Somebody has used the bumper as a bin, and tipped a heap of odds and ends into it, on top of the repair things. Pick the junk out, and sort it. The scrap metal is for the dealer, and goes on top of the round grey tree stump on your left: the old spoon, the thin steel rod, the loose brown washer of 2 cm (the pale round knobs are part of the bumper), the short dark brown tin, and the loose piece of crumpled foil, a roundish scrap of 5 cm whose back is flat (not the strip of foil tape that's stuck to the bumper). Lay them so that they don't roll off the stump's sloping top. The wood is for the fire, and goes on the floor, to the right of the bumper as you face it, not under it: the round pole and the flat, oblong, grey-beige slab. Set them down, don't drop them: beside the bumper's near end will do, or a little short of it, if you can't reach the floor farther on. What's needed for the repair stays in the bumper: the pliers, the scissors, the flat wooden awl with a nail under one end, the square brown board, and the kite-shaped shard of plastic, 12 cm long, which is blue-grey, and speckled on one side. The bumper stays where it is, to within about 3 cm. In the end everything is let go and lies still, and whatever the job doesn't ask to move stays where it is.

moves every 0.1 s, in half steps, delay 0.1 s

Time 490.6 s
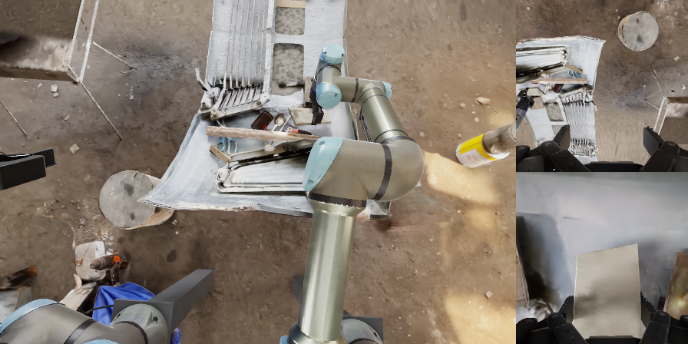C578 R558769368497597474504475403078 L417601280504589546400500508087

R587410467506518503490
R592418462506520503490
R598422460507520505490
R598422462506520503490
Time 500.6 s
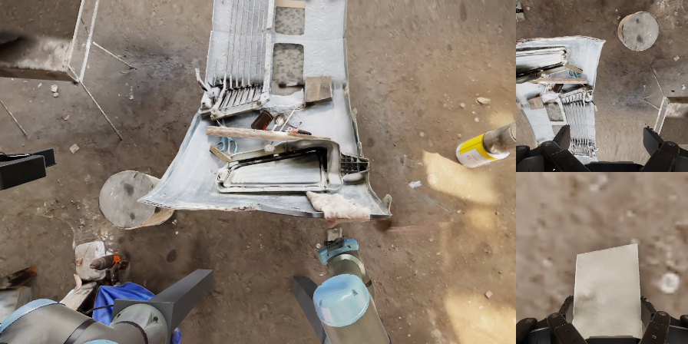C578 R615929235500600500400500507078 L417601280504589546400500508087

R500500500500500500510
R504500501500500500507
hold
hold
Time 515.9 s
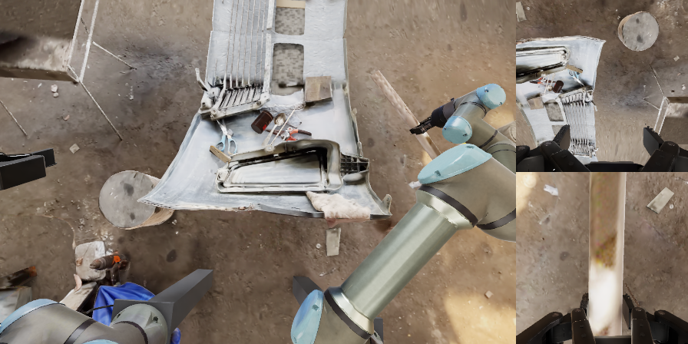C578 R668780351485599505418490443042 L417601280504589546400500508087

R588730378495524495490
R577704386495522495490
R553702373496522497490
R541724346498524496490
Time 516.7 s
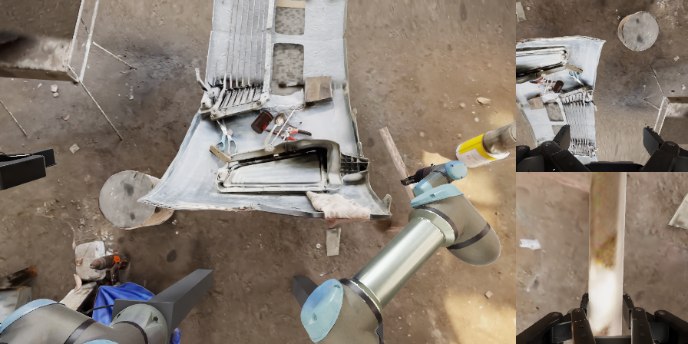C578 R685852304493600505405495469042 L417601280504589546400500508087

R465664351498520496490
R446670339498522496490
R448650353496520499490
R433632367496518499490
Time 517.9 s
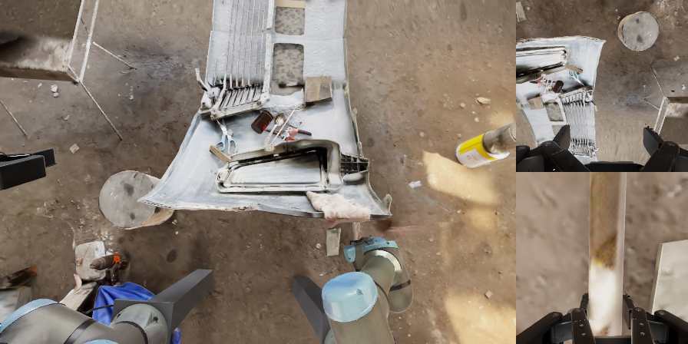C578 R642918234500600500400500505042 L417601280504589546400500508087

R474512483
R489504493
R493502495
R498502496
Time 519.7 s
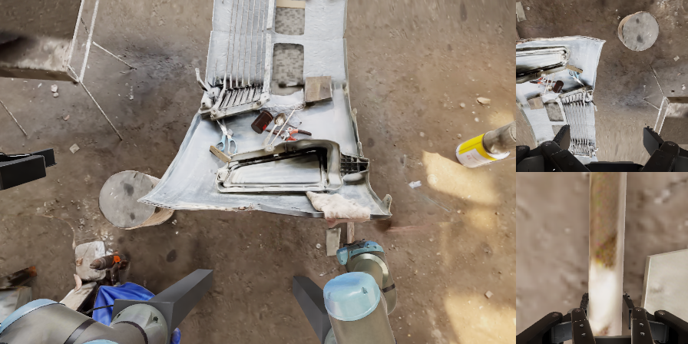C578 R638923232500600500400500506042 L417601280504589546400500508087

R500504500
R500504500
R500502500500500500525
R500502500500500500525
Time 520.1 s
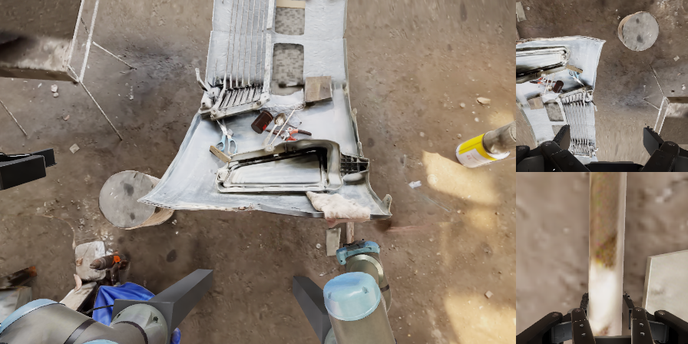C578 R638924232500600500400500506042 L417601280504589546400500508087

R500500500500500500525
R500500500500500500519
R500500500500500500507
R506498501
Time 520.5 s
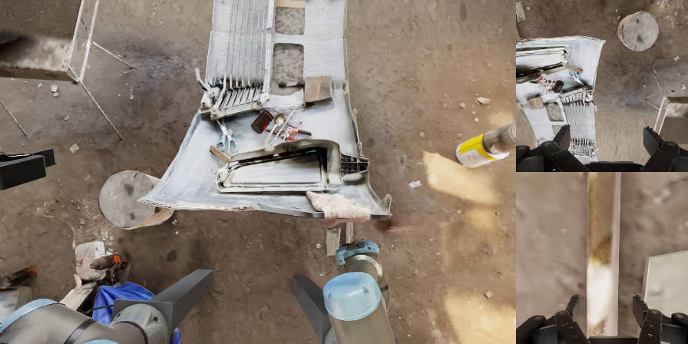C578 R638924232500600500400500506067 L417601280504589546400500508087

hold
hold
hold
hold
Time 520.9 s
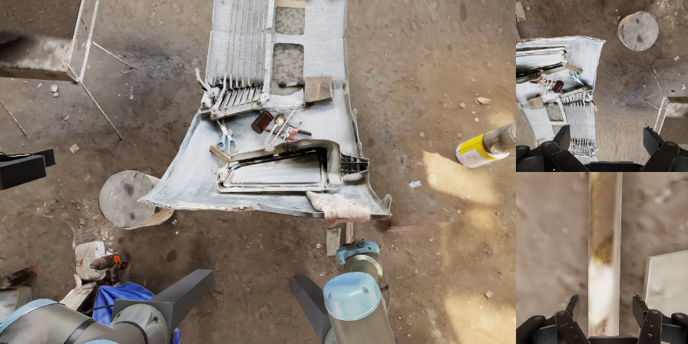C578 R638924232500600500400500506067 L417601280504589546400500508087

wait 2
R500480500
R500460500
R504440503
R507438505
R507430511500500500505
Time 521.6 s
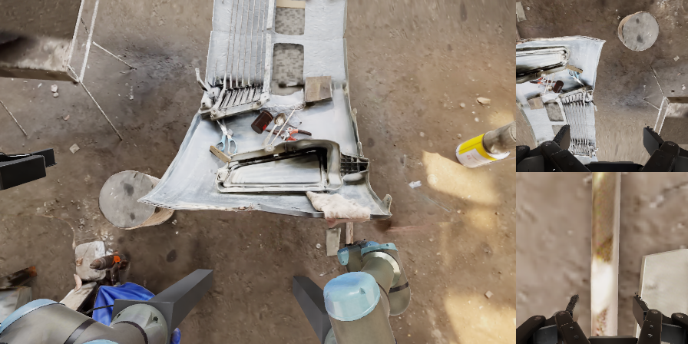C578 R638915232500600500400500506067 L417601280504589546400500508087

R514424516
R521404526500500500511
R528390533500500500507
R529388537500500500512
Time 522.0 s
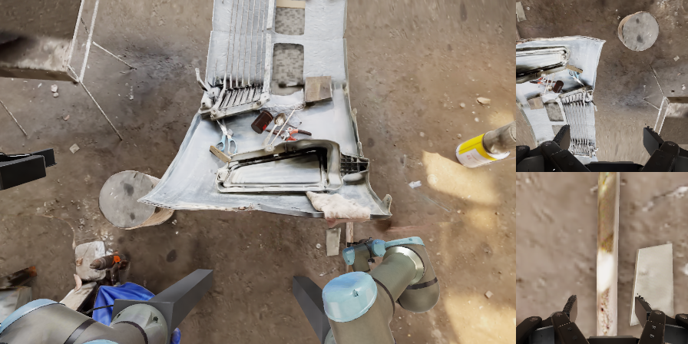C578 R642899236500600500400500506078 L417601280504589546400500508087

R527396535500500500507
R519422526500500500509
R514440518
R507472509
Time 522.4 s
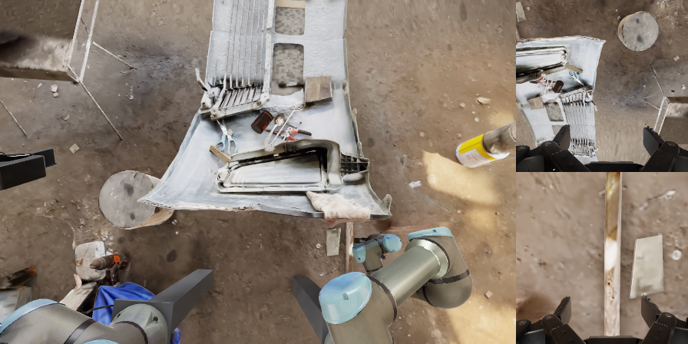C578 R646883241500600500400500506087 L417601280504589546400500508087

R502488504
hold
hold
hold
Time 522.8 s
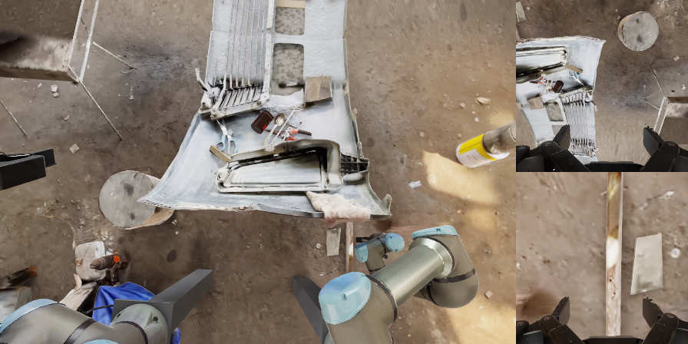C578 R646882241500600500400500506087 L417601280504589546400500508087

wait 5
L502500504
L510502517498502500500
L525506539496504502500
L538510562494506503500
L552516580492508503500
L562526597490510503500
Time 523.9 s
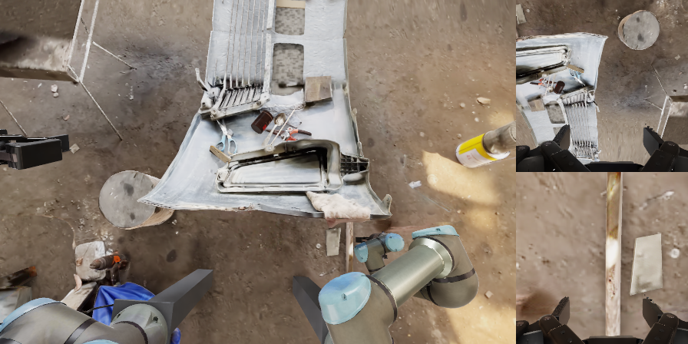C578 R646882241500600500400500506087 L423603290504590543401499511087

L578538611489514505500
L588554626487514506500
L599572635487516506500
L606594642485516506500
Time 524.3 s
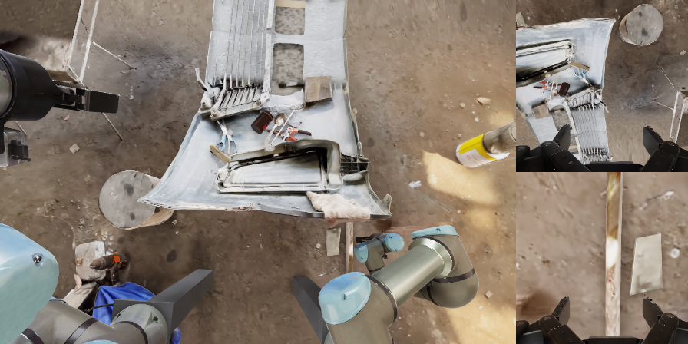C578 R646882241500600500400500506087 L438612312505593535402497520087

L614616643485518506500
L620640642483518506500
L624664636483518506500
L624686626483518506500
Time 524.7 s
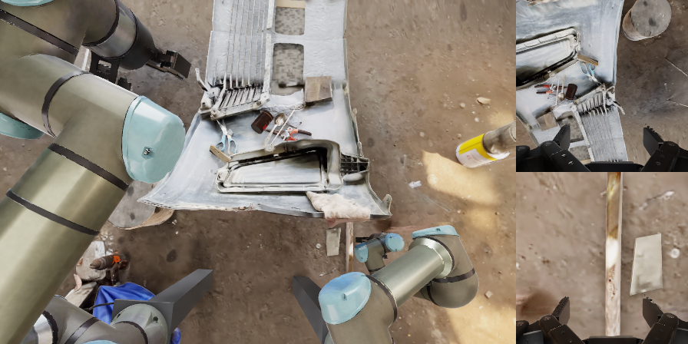C578 R646882241500600500400500506087 L460636338504597525405496531087

L621706614485518506500
L615722599485518506500
L607734581483518506500
L598740562483518506500
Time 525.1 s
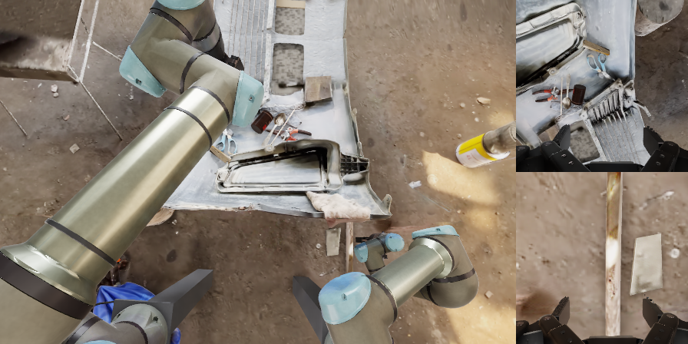C578 R646882241500600500400500506087 L481676357503599514409496542087

L588742544485516506500
L576738527487514506500
L562730510486514504500
L550714500486514504500
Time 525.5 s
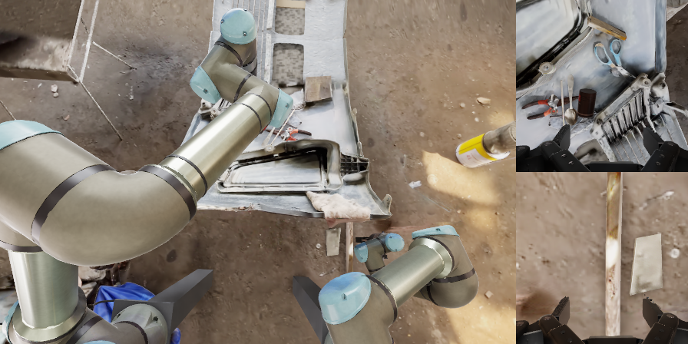C578 R646882241500600500400500506087 L495719363500600505414498551087

L539692489488512503500
L530666484490510503500
L522636483492508503500
L514600484494506503500
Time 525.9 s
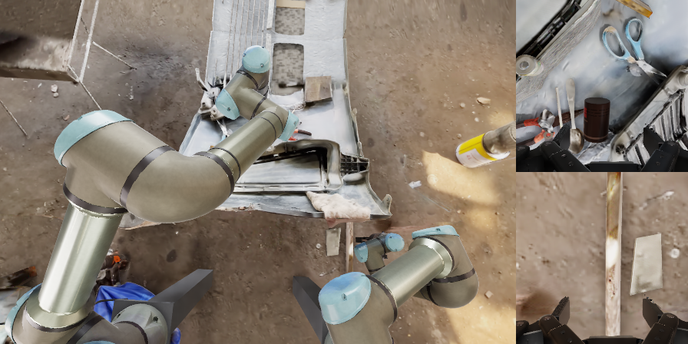C578 R646882241500600500400500506087 L501751361498600498418499557087

L509560491
L503526496
L502508500
hold
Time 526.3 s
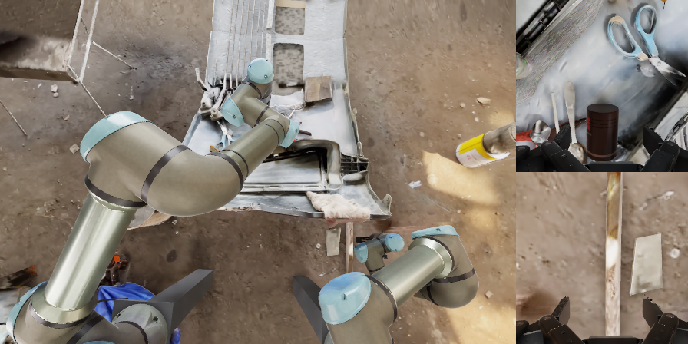C578 R646882241500600500400500506087 L502759359497600497419500558087

hold
hold
L500502500500500500482
L500502500500500500482
L500500500500500500483
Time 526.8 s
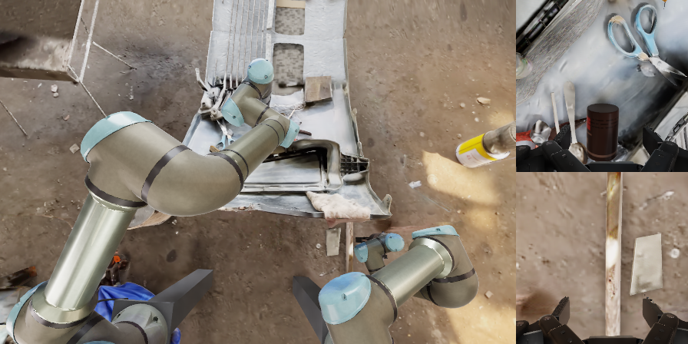C578 R646882241500600500400500506087 L502759359497600497419500558070

hold
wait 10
L502536500496500502500
L504606498491500505500
L503638494489500507500
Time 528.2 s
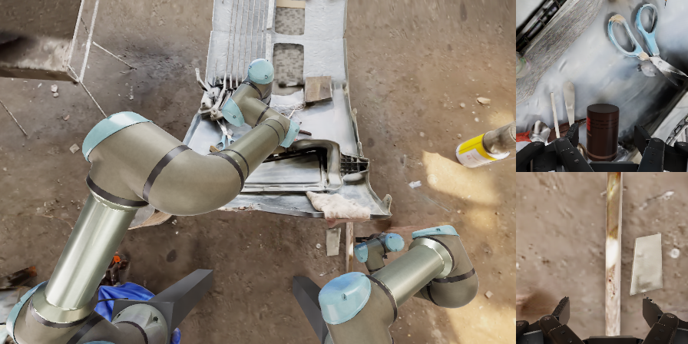C578 R646882241500600500400500506087 L502765360496600495419500558070

L499594494493500505500
L498532496
hold
hold
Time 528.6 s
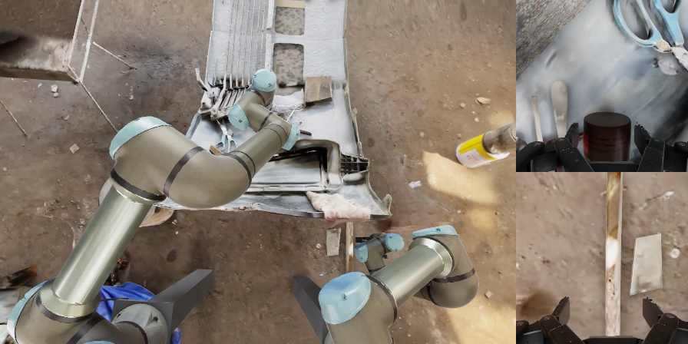C578 R646882241500600500400500506087 L503777359494599492419500558070

hold
hold
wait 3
L500500500500500500460
L500500500500500500460
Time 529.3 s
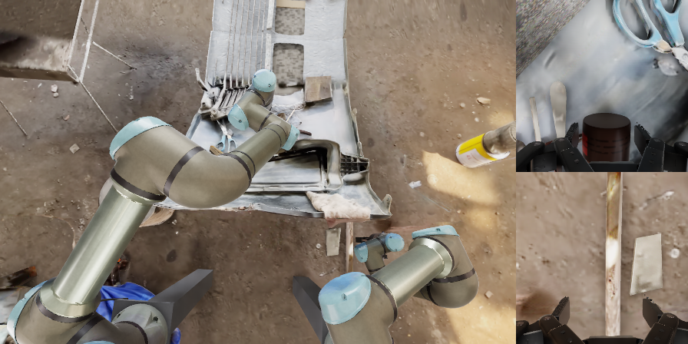C578 R646882241500600500400500506087 L502777359494599492419500558068

L500500500500500500460
L500500500500500500460
L500500500500500500460
L500500500500500500460
